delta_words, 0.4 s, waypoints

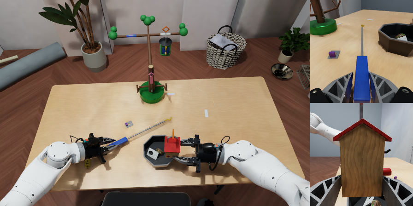R 69 834 355, -100 2 7, 7 0 100, 50. L -184 942 433, 78 46 43, 49 0 -87, 22. Camera 974, -1 82 57, 100 1 0

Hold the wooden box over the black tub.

R right 0 tipaway 0 close 41 L right 2 down 12 near 2 cw 1 close 22
